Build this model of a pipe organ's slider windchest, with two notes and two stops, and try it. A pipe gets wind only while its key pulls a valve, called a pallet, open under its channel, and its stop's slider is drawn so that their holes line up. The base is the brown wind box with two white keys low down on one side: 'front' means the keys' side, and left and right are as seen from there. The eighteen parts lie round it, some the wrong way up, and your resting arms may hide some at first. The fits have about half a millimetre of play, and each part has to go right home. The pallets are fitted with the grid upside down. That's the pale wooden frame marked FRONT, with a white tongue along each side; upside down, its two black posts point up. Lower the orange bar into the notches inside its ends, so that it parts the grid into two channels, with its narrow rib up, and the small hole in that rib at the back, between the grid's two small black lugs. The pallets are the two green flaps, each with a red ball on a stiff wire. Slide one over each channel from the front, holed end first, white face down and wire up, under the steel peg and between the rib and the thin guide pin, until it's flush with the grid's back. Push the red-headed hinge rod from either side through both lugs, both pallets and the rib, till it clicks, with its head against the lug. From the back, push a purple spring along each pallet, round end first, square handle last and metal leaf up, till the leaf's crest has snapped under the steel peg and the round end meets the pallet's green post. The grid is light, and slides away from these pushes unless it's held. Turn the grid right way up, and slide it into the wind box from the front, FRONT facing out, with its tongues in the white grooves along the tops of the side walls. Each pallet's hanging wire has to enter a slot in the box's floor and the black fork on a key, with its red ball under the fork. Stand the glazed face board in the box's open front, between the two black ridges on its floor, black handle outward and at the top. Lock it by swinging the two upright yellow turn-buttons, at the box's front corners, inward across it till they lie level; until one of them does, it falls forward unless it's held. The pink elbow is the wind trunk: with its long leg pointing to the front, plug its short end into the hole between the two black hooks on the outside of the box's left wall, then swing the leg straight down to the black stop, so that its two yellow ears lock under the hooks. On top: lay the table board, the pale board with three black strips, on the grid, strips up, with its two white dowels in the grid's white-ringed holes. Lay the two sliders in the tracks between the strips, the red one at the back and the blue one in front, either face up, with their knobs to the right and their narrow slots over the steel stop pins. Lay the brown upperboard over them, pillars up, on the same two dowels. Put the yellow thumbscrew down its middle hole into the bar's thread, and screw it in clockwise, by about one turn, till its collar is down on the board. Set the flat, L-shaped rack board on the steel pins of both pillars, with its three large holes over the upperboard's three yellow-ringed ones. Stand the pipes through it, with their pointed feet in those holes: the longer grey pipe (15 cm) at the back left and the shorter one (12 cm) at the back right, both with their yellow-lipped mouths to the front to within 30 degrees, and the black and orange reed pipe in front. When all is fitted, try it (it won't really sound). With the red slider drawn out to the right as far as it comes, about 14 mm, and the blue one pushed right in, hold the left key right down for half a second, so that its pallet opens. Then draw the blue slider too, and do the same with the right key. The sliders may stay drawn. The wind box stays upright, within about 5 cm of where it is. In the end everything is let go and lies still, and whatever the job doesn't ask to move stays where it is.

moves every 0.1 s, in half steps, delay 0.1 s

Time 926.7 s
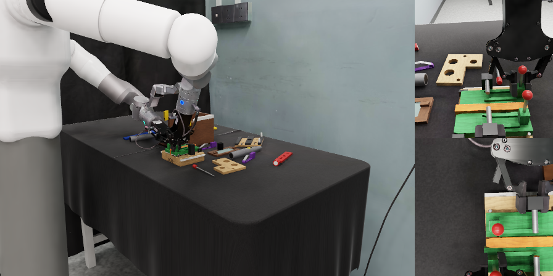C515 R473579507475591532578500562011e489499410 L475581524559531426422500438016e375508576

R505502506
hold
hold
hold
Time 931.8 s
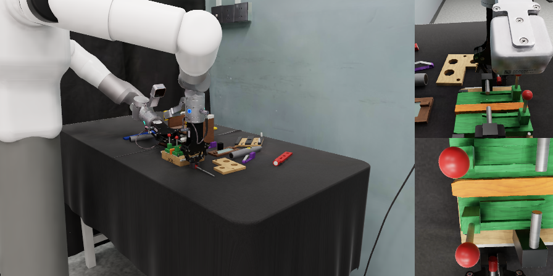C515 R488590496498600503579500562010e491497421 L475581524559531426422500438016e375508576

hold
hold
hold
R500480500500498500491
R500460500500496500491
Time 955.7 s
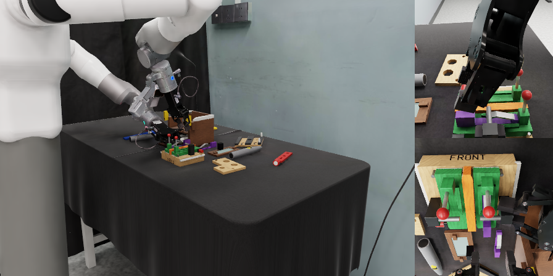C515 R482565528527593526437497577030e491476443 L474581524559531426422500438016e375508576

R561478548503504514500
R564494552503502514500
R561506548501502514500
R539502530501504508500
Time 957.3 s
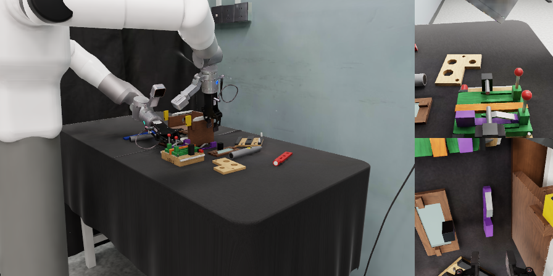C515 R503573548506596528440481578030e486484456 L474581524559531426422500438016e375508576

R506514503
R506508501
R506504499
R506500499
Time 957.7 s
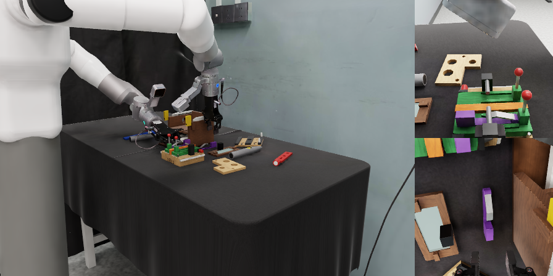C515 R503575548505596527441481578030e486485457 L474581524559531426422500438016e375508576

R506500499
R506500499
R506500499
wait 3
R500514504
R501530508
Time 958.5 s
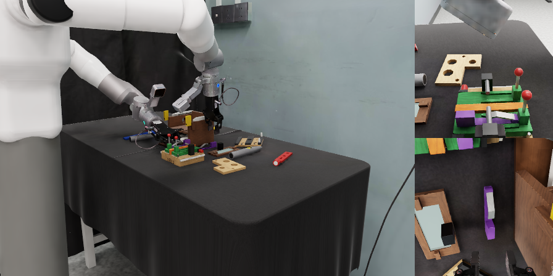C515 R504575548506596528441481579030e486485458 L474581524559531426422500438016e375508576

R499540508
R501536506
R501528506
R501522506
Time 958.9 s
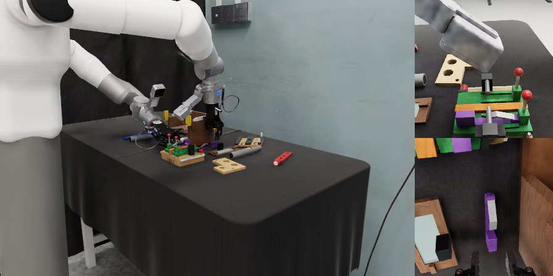C515 R504582550506596528441481579030e483489461 L474581524559531426422500438016e375508576

R500520504
R500518504
R498512502
R498510502
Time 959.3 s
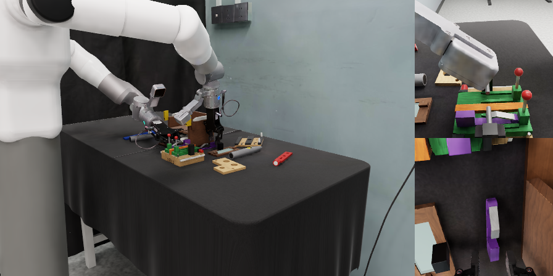C515 R504586551506596527441481579030e482492463 L474581524559531426422500438016e375508576

R500512504
R500514504
R498510502
R500504500498500502471
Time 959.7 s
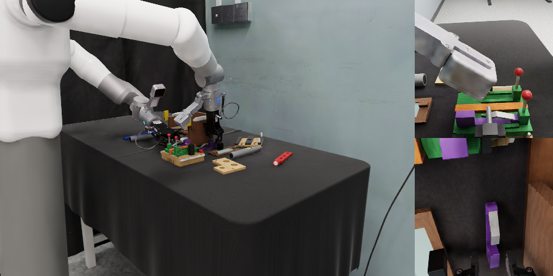C515 R504588551506596527441481579030e481493464 L474581524559531426422500438016e375508576

R500500502500500502471
R500498502500500500482
R498500500500500500491
R500500500500500500491
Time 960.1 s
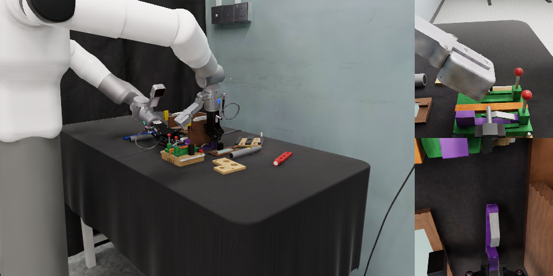C515 R504588552505596527441481578010e481493464 L474581524559531426422500438016e375508576

R500498500500500500491
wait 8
R500484500
R500466498
R499442490
R496430478
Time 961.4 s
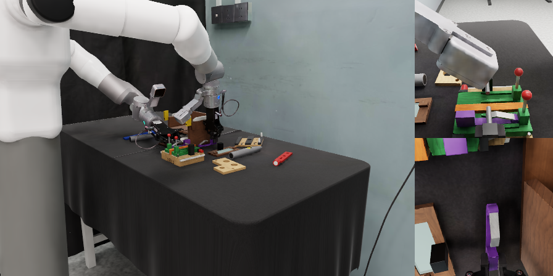C515 R504584551505596526441481579010e482490462 L474581524559531426422500438016e375508576

R494444458500496500491
R490466441
R489480435498496500491
R492494439
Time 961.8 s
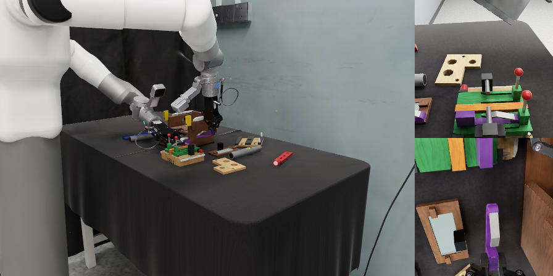C515 R502574540504596526439482577010e489483450 L474581524559531426422500438016e375508576

R494506446498496500491
R497512452
R497506472
R494508481
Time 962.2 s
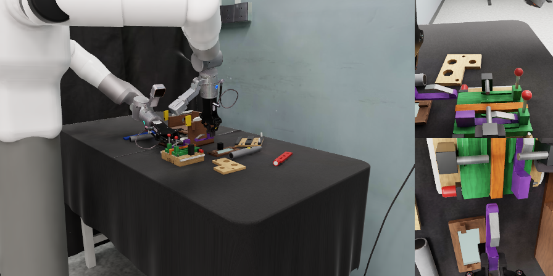C515 R501575531504597525438483577010e492482442 L474581524559531426422500438016e375508576

R490512483
R488514483
R491510489
R493510489498498500491
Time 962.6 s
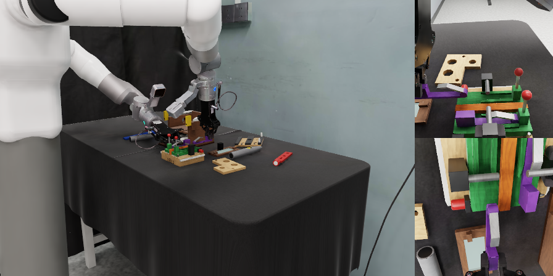C515 R500576528504597525438483577010e492482439 L474581524559531426422500438016e375508576

R493510489
R491512489
R491512489
R493512489
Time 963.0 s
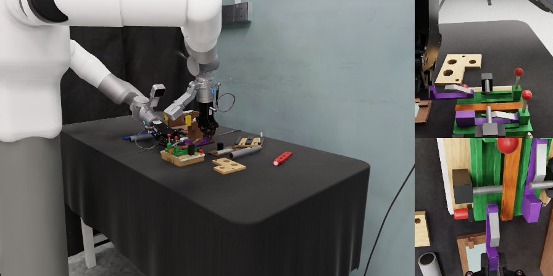C515 R498577526504597525438483576010e492482438 L474581524559531426422500438016e375508576

R495508492e501512492
R498504496
hold
hold
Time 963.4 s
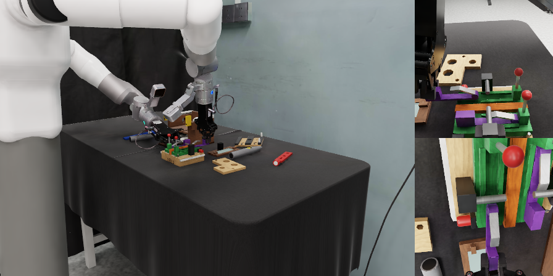C515 R498578526504597525438483576010e492483436 L474581524559531426422500438016e375508576

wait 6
R498498498504500496491
R496498498505498493491
R491500493
R489500491
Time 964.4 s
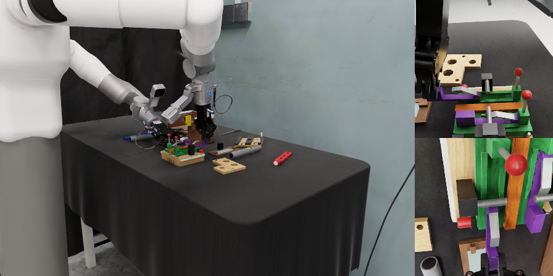C515 R497578525506596527436483575010e493483435 L474581524559531426422500438016e375508576

R491500493
R493500493
R493500491
R493500493
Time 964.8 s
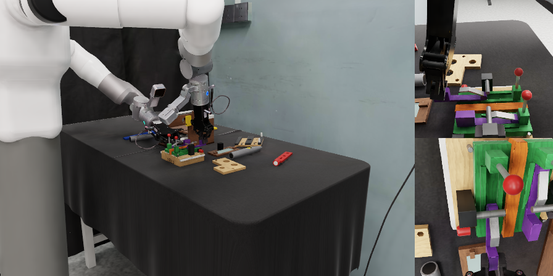C515 R494578523506596527436483575010e493483433 L474581524559531426422500438016e375508576

R493500493
R491500491
R491500491
R491500491
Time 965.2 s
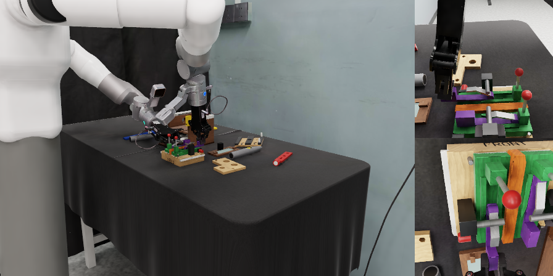C515 R493578522506596527436483575010e493483432 L474581524559531426422500438016e375508576

R491500491
R489500489
R487502489
R487502489498500502491
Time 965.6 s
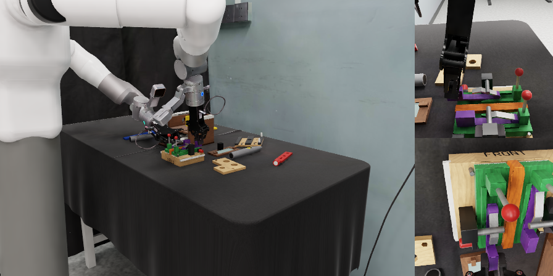C515 R491578521507596527436483575010e493483430 L474581524559531426422500438016e375508576

R487502487
R487502489
R489502491
R489502491
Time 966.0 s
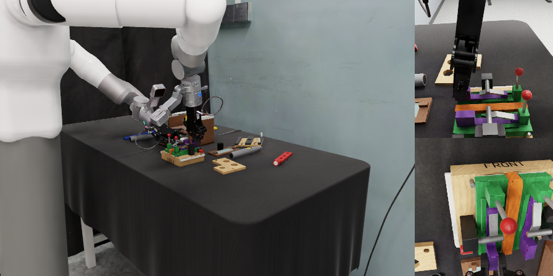C515 R489578519506596527437483575010e493483429 L474581524559531426422500438016e375508576

R489502491
R493502493
R496502496
R498502496
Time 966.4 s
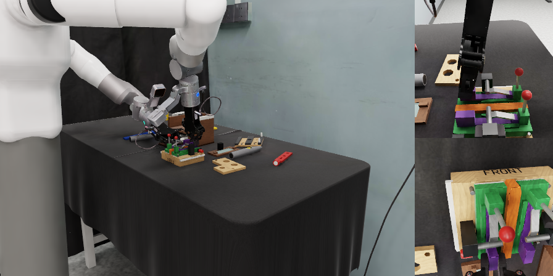C515 R488578518506596527437483576010e493483429 L474581524559531426422500438016e375508576

R498502496
R498502496
R498502496
L500500504
L500500504
R498500498498500500514 L500500502
R500500500500500500510 L500500500
R500500502502500500507
R503498506
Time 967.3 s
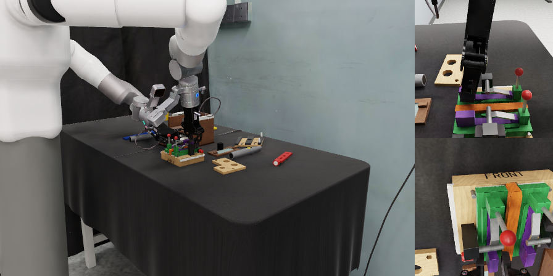C515 R487579517506596526437483575019e493483428 L474581523559531426422500438016e375508576

R502498502
R502498502
R502480498
R501464494
R501438488500502502515
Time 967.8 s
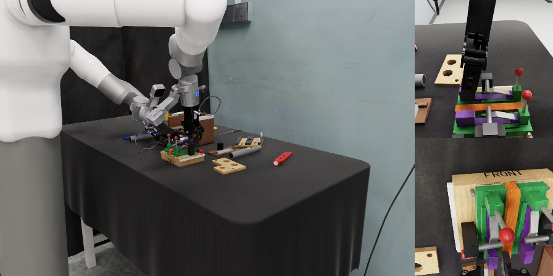C515 R487577517506596527437483576019e493482427 L474581523559531426422500438016e375508576

R498422484503502506515
R508416497513512525510
R515418509519520544500
R534432521522526554500 L500484502
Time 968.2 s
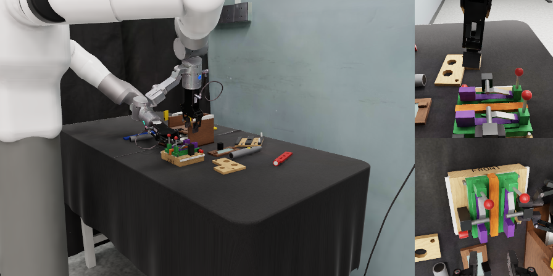C515 R486560515489594532447467578034e493478419 L474581523559531426422500438016e374507576

R540444532522528556500 L500470502
R543456532520530556500 L502452502
R544458534522528558500 L510436501
R544458534522528558500 L510430503
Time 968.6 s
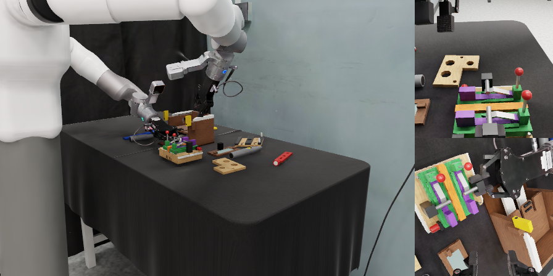C515 R493549522460576551483439577034e493480417 L473576523558533426422498438016e372504579

R543460532520528558500 L510428503
R545458528518528556500 L510436503
R545460526518526556500e496550524 L510442501
R543458526520526558500e495556525 L510460501
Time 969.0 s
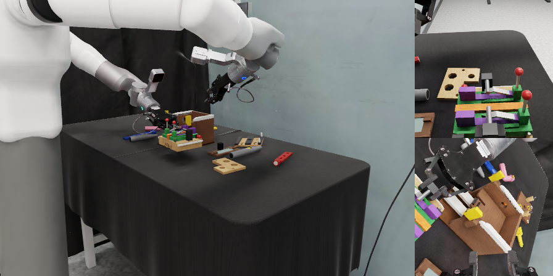C515 R500539528446550568521430568034e493486421 L473567523558533426422498438016e370500581

R541456526522528560500 L510474503
R537460526520526556500 L508484501
R531460529520524554500 L508484501
R513470533515518547500 L508484501
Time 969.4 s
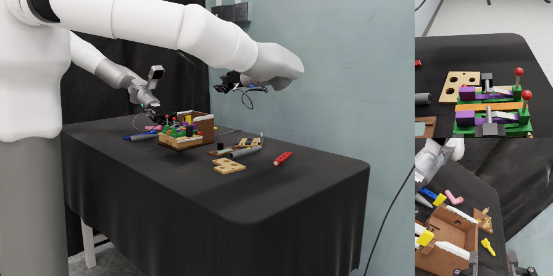C515 R509529533447514584561438549034e492495425 L473565523558533426422499438016e369498582

R502480536512514539500 L508484501
R492488535509510525500 L508486501
R485494530506506516500 L504492502
R490498517503502506500e494516501 L502496500
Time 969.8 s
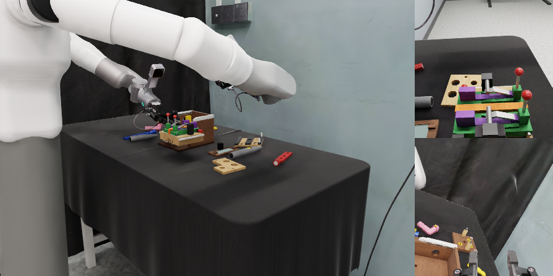C515 R509525541455494589580452537034e490501427 L474564524559532426422500438016e369498582

R495500507e496514500
hold
hold
hold
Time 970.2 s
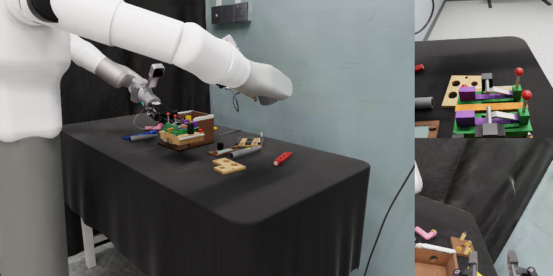C515 R508524542456493589580452536034e490502427 L474564524559532426422500438016e369498582

hold
L496486504498498500490
L493474507496496498490
L491460513494494499490
L489450515490494499490
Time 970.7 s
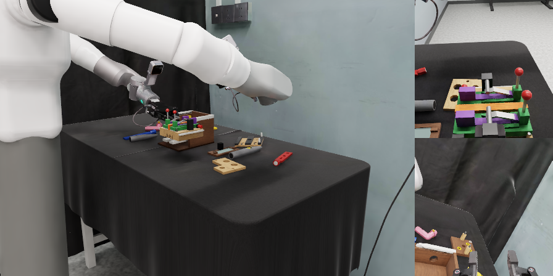C515 R508524542455493589580452536034e490502427 L473559525561529426423498436016e366496584

L490420523486488497490
L491400529482484498490
L498380536477482494490
L502374542473478493490
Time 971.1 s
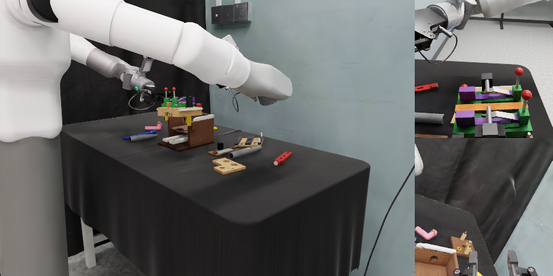C515 R508524542455493589580452536034e490502427 L472539530569518430430490429016e356492586

L509376547469476493490e440496504
L513384549469476495490e448504499
L522394556461470494490
L526400560457466492490
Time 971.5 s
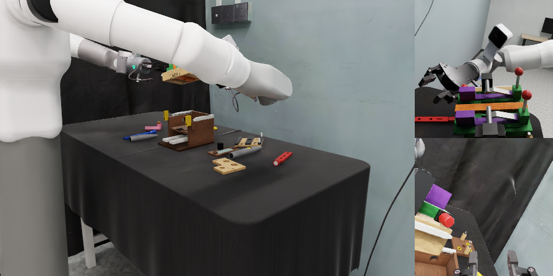C515 R508524542455493589580452537034e490502427 L476514541582498443445474421016e347491587

L528432557457466492490
L530454555455466491490
L529496547455466493490
L530520537455466493490
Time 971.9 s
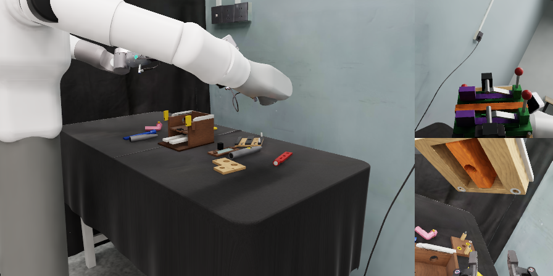C515 R508524542455493589580452537034e490502427 L482503554593477472464451421016e346496585

L527558523455468495490
L522582518457470494490
L515590512464476498490
L511582509470482497490e522576460
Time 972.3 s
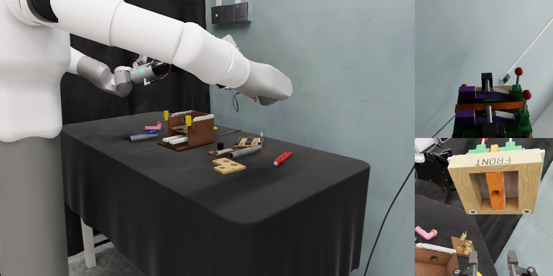C515 R508524542455493589580452537034e490502427 L487515560595469502478429433016e352508581

L505554510479486496490e511558467
L503540514486490499490
L501518508494496499490
L500506500
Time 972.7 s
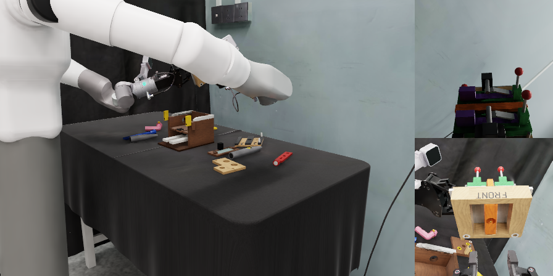C515 R508524542455493589580452537034e490502427 L488523563594468512482423439016e354516576

L502502496
L502500496
L499500494
L499500494
